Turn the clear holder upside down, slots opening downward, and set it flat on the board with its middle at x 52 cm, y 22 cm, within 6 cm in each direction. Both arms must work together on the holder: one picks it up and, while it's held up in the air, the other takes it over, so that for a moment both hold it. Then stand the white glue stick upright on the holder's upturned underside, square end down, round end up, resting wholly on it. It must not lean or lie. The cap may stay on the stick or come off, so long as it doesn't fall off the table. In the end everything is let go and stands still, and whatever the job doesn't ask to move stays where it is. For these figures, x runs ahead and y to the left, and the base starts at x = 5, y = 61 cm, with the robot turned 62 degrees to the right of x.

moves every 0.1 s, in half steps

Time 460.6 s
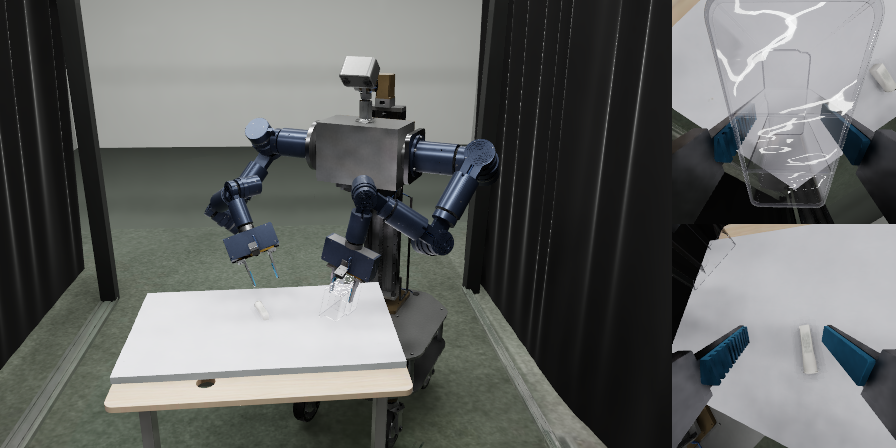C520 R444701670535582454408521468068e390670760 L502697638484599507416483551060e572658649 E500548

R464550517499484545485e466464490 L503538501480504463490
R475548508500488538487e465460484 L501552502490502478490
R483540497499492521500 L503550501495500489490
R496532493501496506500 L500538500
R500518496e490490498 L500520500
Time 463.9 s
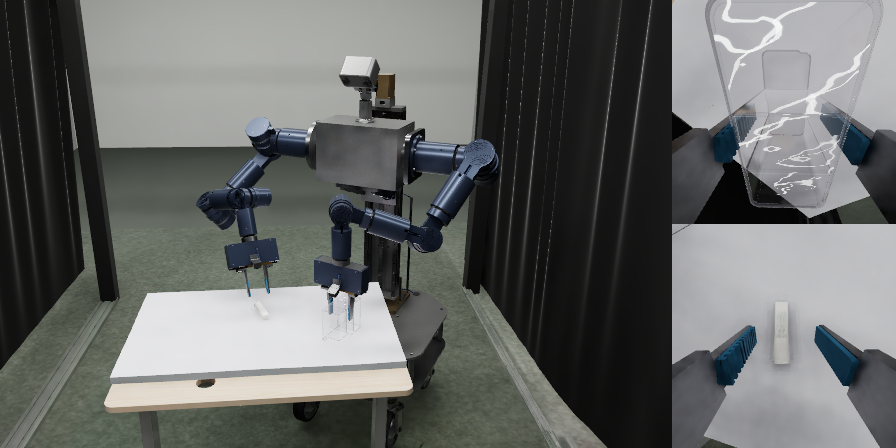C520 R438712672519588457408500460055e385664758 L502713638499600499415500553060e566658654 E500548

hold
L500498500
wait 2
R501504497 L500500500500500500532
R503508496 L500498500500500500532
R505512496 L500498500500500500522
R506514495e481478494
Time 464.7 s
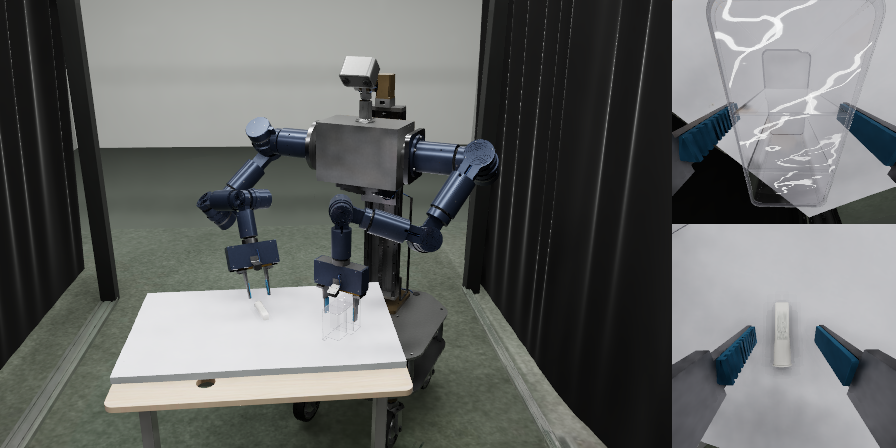C520 R439714671519588457408501461055e385664758 L502713639499600499415500553092e566657653 E500548

R506518495e479472493 L500478500
R501518493 L500456500
R505522493498502501500 L501428502
R505524488 L504406500500498504500
R506524490e492484488 L537406489503494519500
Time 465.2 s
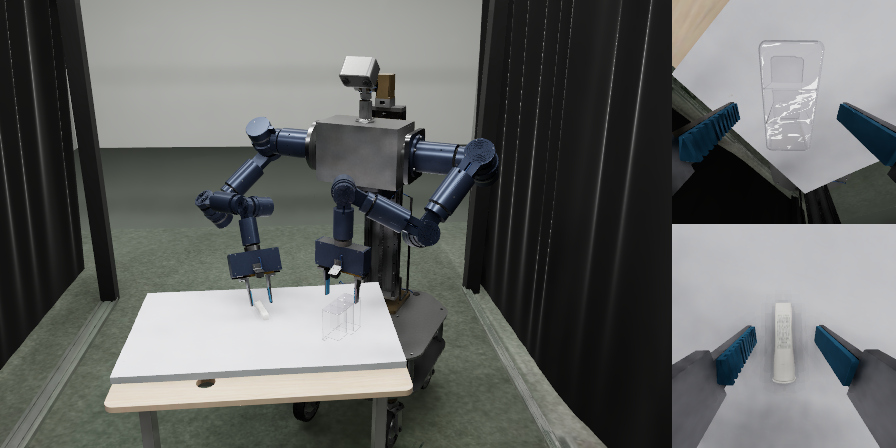C520 R441720669518588456408500462055e384662757 L504695638495600499415496552092e566654651 E500548

R506522490e490478485 L571416476504488531500
R501518488 L598452468505486533500e613550458
R505518491 L612482465505486533500e640556462
R504514494 L606492466503488528500
R502512495e494488492 L589496472503490525500
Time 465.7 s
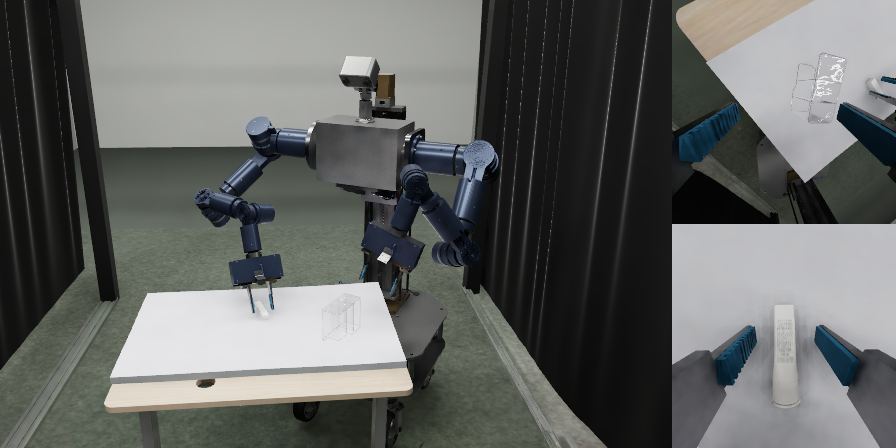C520 R442724667518588456408500461055e384660755 L530684630466594501414468541092e593665644 E500548

R502510495e493484490 L564498480503494516500
R499506494 L542498486502496508500e573500485
R501502497500500500460 L519498493e551492482
R500500500500500500460 L508502498
R500500500500500500465
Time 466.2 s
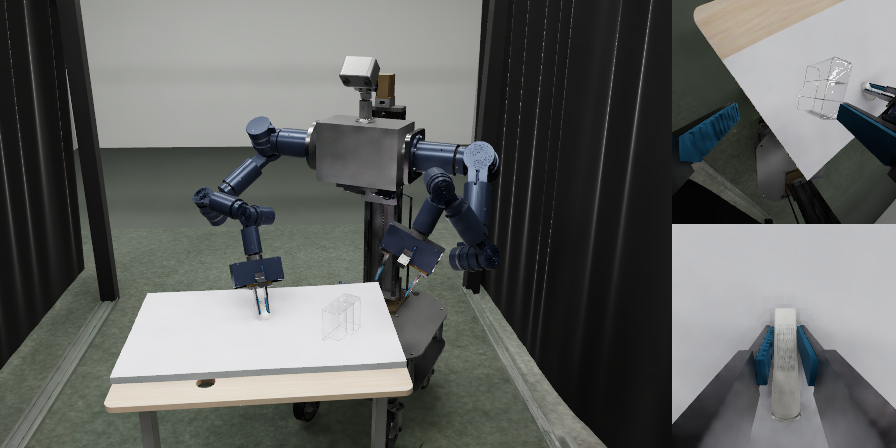C520 R442725665518588456408500461021e383658753 L538684628460592501415463538092e607667644 E500548

R500500500500500500480
R500502500500500500481
R500502500500500500481
hold
R500478500501500497490
R500458500
R502446499510516488490
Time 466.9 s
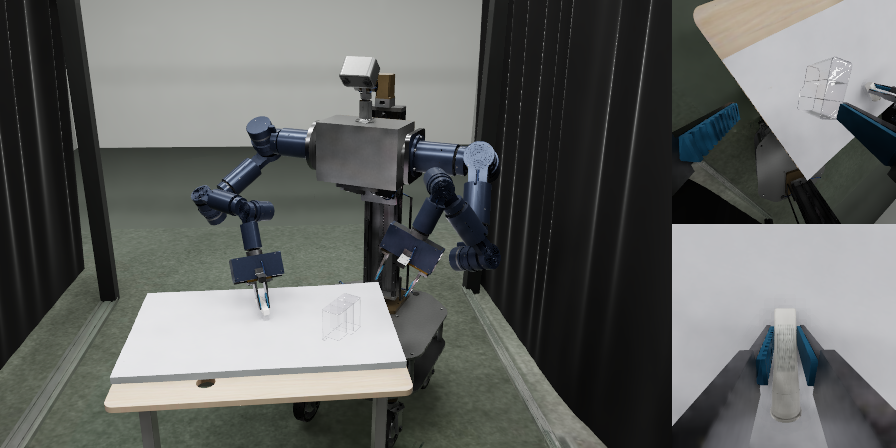C520 R443719666520588457407503464020e382656751 L538684628460592501416463538092e607667643 E500548

R505440497519530480490 Le523486484
R512436497524536473490 Le526482481
R515434495526540467490
R522436491526542467490e529504468
R531438490529542468490e539510466
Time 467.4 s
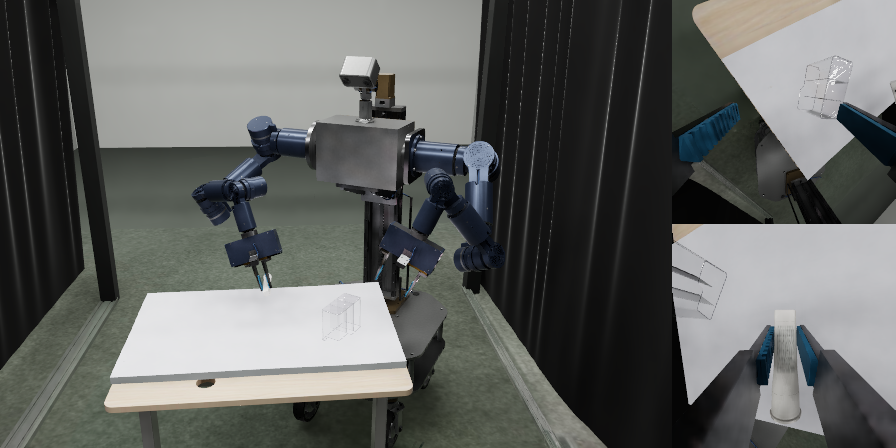C520 R446702664531590470406534505020e386652743 L538684628460592501416463538092e609666642 E500548

R541446489528540466490 Le522486485
R543448483526540467490 Le520484486
R549456481527540469490
R554462478526540467490e551514468
R557468476526540467490e557524475
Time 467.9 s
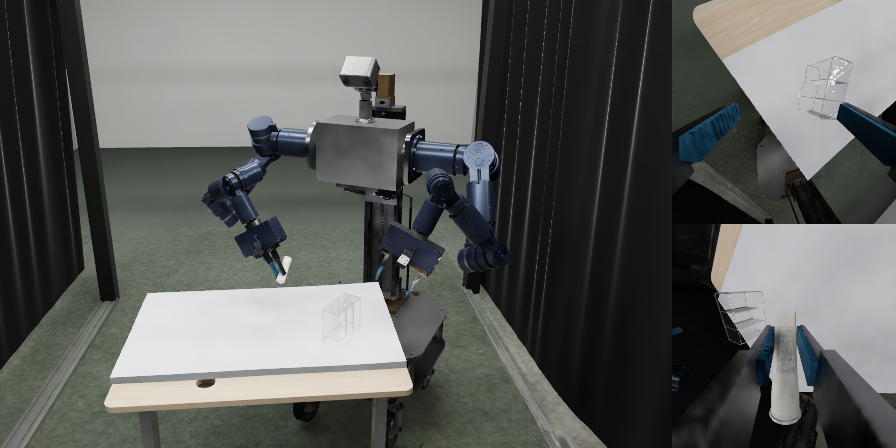C520 R459689659549584477433553551020e396652735 L538684628460592501416463538092e612665641 E500548

R562478476528540466490
R563484474528540466490
R566488475527540469490 Le509490491
R566492475527542469490e550528493 Le511490490
R565496473526542467490e553534499
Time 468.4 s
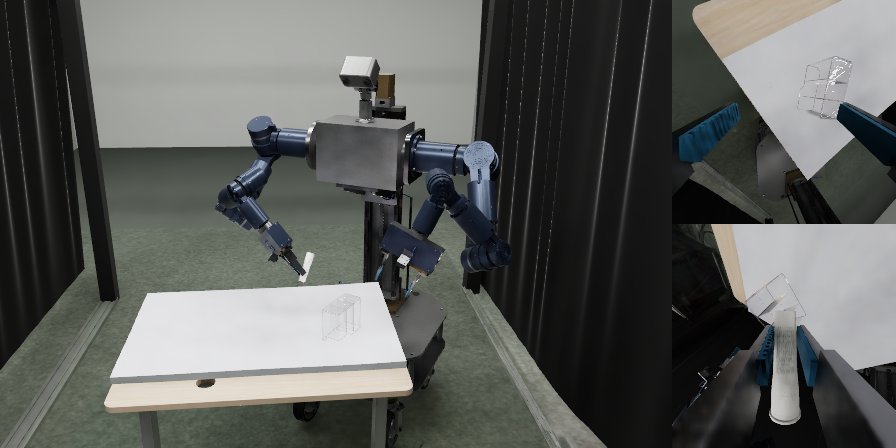C520 R476685652564573475478548585020e408657731 L538684628460592501416463538092e613664640 E500548

R565496473526540467490
R565496473526540467490
R565496473526540467490
R563496474526540467490
R563502474526542467490
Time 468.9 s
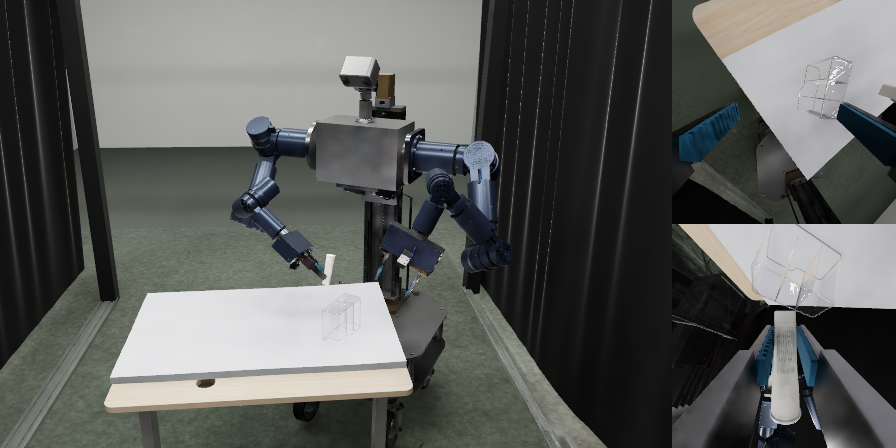C520 R494684644573559465528522594020e419665733 L538684628460592501416463538092e613663639 E500548

R561508475527540469490
R549526478523532473490
R539542483516526479490e547534528
R522544491508514489490
R510538497
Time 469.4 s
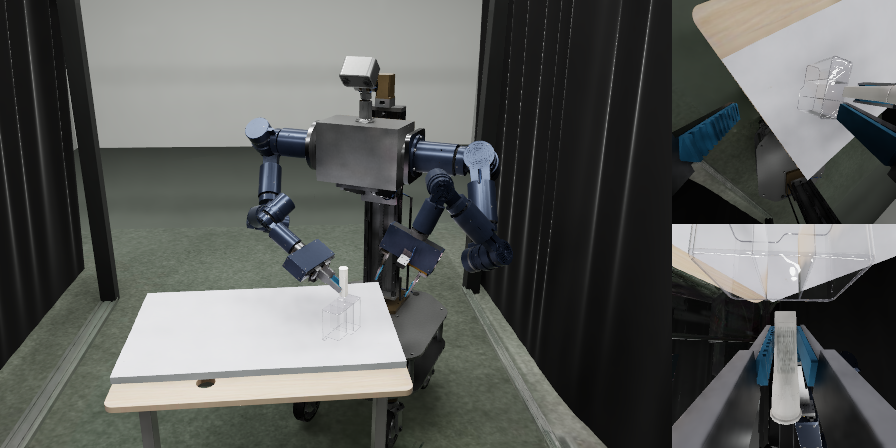C520 R504692640574551456551500586020e430672739 L538684628460592501416463538092e614663639 E500548

R502520499
R500506500
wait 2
R500502500
R500504500
R500506500
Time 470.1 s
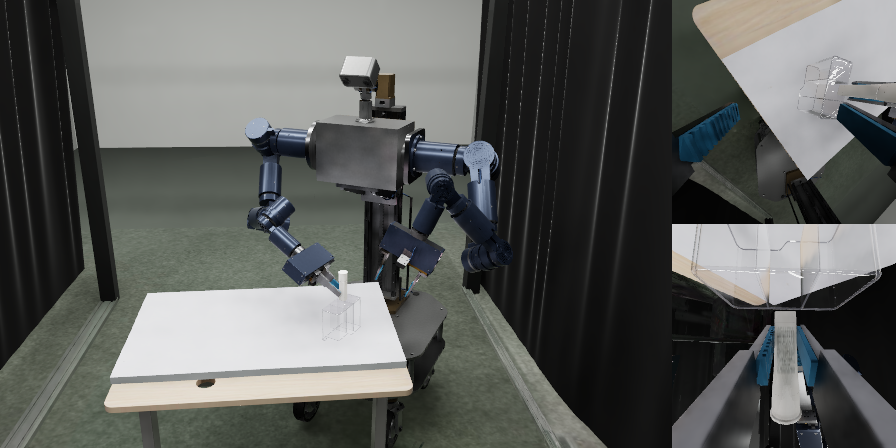C520 R504694639574551455551501586020e430673739 L538684628460592501416463538092e614663639 E500548

R500504500
R500504500
R500506500
R500506500e488498499
Re486498498
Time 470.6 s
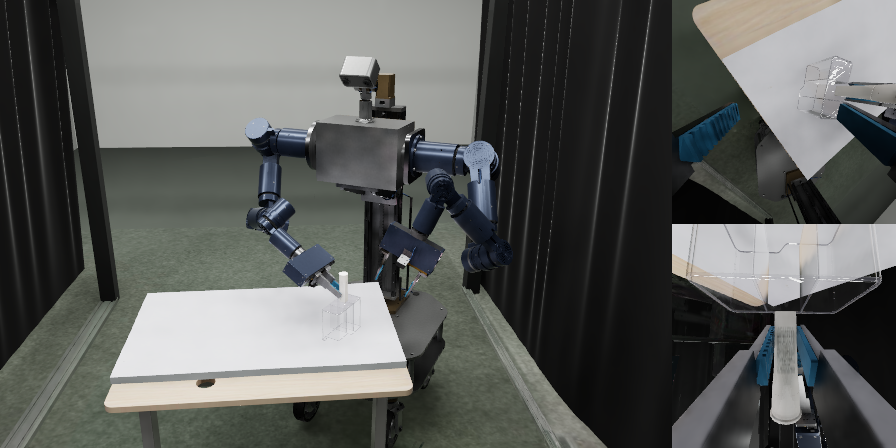C520 R504695640574551456551501586020e430673739 L538684628460592501416463538092e614663639 E500548

R500504500
R500504500
hold
R500504500
R500506500
R500506500
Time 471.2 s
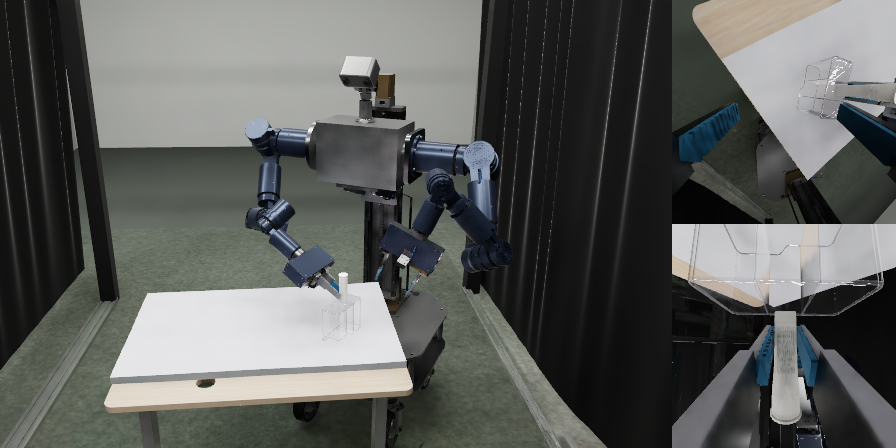C520 R504696639574551455552501586020e429673739 L538684628460592501416463538092e614663639 E500548

R500504500
R500504500
R500504500
R500506500e488498499
R500506500e488498499
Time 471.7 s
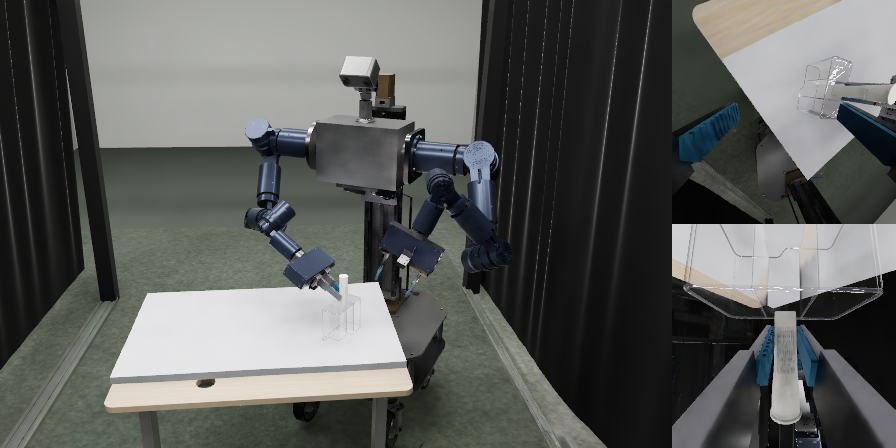C520 R504697640574551456551501586020e428673739 L538684628460592501416463538092e614663639 E500548

hold
R500504500
R500506500
R500504500
R500504500
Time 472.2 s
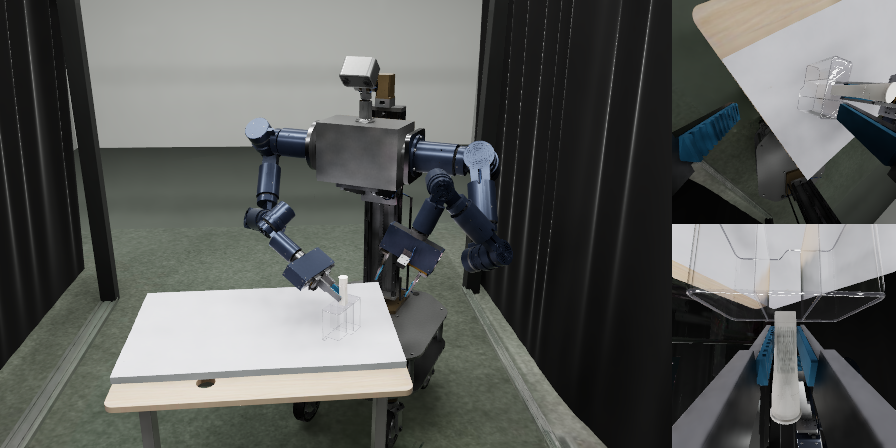C520 R504698639574551455552500586020e428672740 L538684628460592501416463538092e614663639 E500548

R500506500
R500500500
R500500500
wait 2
R500502500500500500540
R500500500500500500540
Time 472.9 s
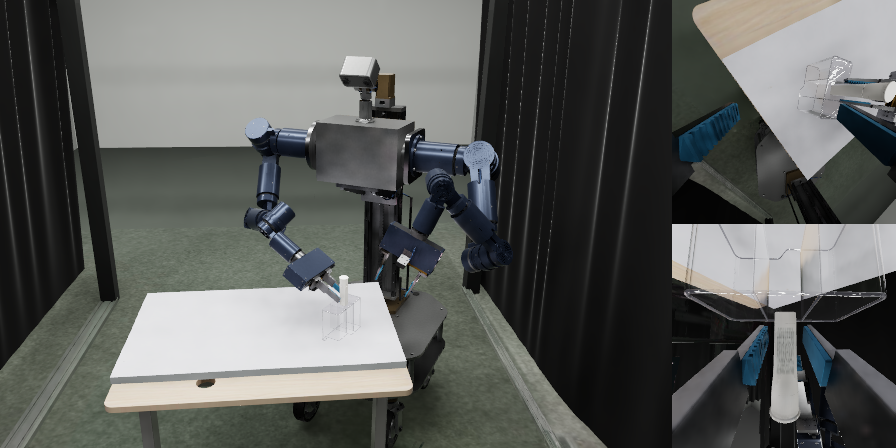C520 R504698639574550455552500586043e428673740 L538684628460592501416463538092e614663639 E500548

R500502500500500500528
R500500500500500500507
hold
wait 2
R485488510
R468478520
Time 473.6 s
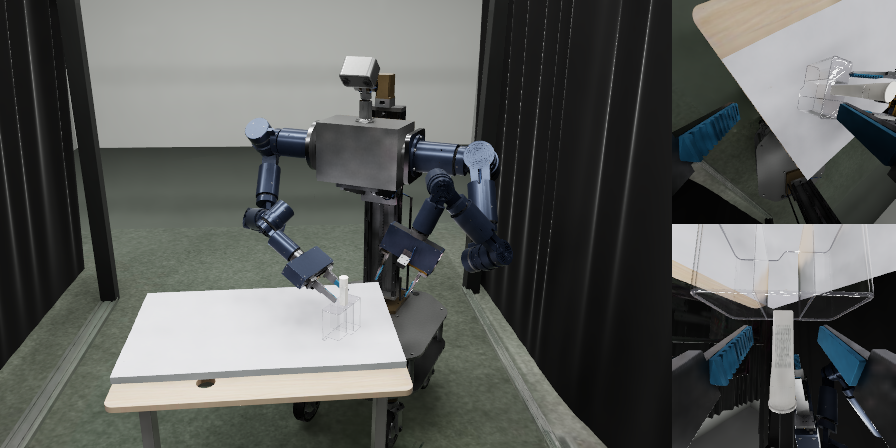C520 R502696641574551456551501586061e426673740 L538684628460592501416463538092e614663639 E500548

R450458529
R437440535
R441434533
R450432529
R466450521
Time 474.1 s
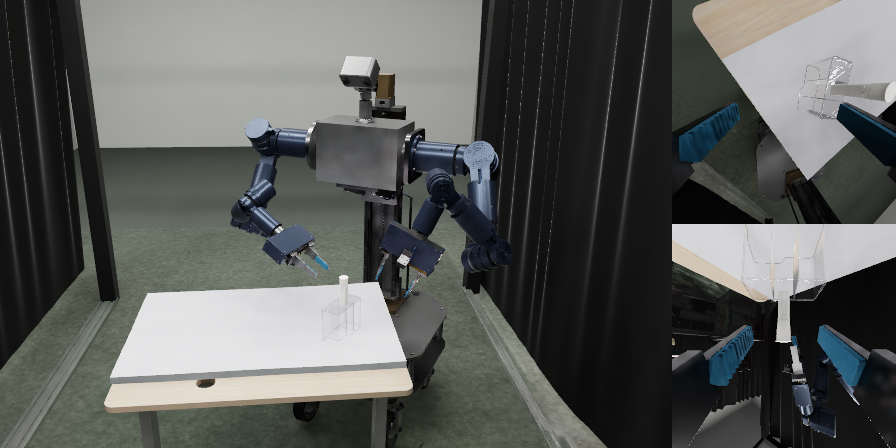C520 R488680649574551455551501586061e415673743 L538684628460592501416463538092e614663639 E500548

R476466514
R487484506
R496496502
hold
hold
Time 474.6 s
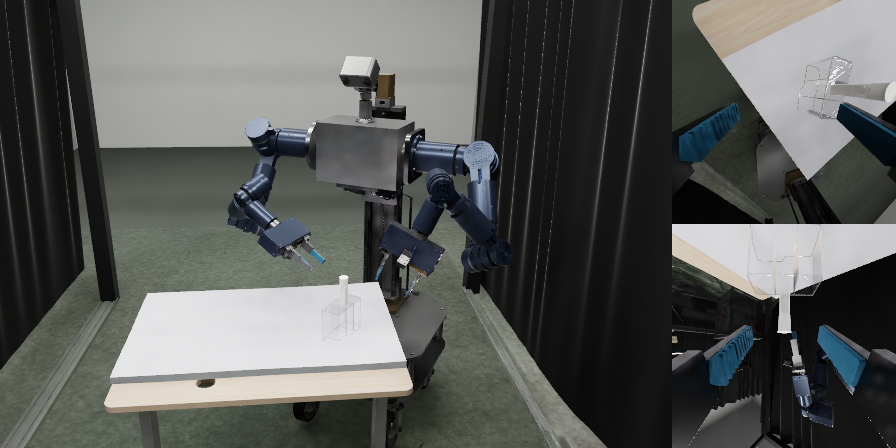C520 R485677651574551455552501586061e413672743 L538684628460592501416463538092e614663639 E500548

hold
hold
hold
hold
hold
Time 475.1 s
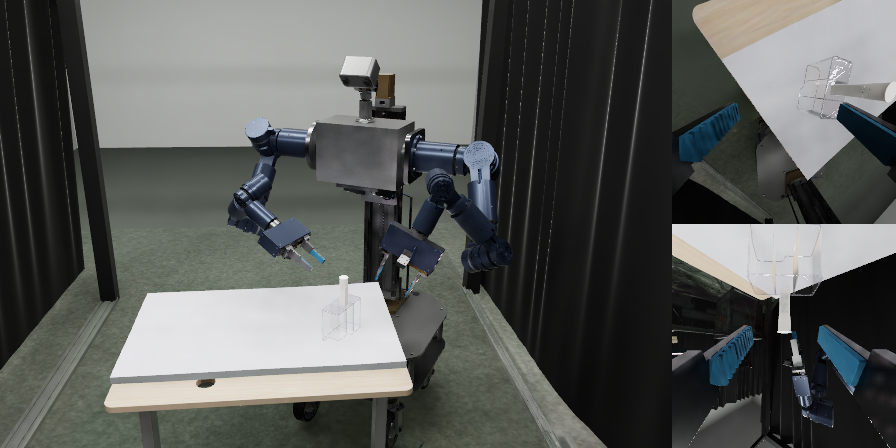C520 R485677651574551455552501586061e413672743 L538684628460592501416463538092e614663639 E500548

hold
hold
hold
hold
hold
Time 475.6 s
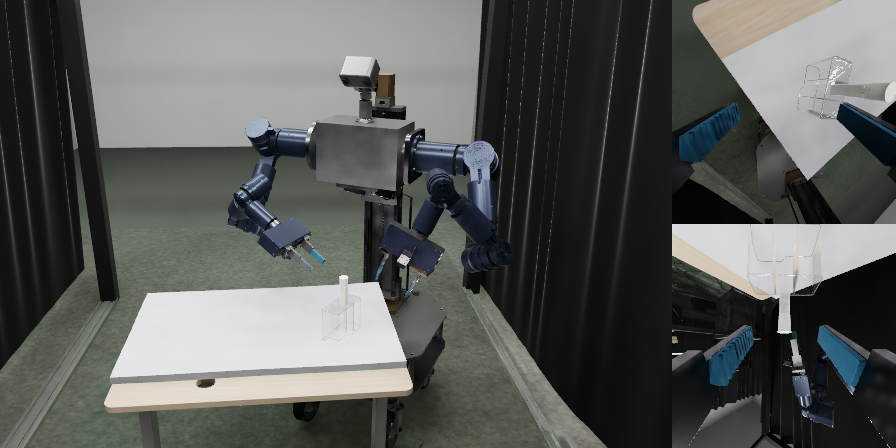C520 R485677651574551455552501586061e413672743 L538684628460592501416463538092e614663639 E500548

done
